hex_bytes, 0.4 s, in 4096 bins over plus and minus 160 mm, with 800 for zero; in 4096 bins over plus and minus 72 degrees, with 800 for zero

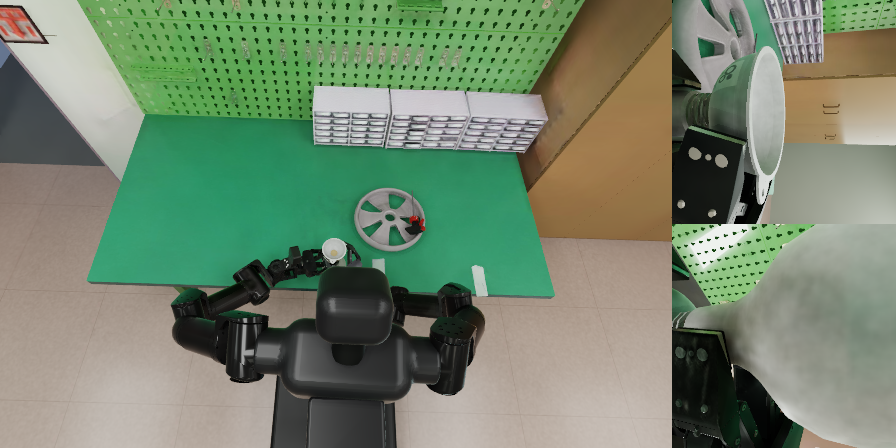R 15 1203 555, -64 -32 70, -73 -2 -68, 81. L 21 1261 549, 94 10 31, 31 1 -95, 35. Camera 1397, 2 88 48, 100 -2 0

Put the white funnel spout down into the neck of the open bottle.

80C8007FE8017F98060877F27FA7FC7FC8088024E6
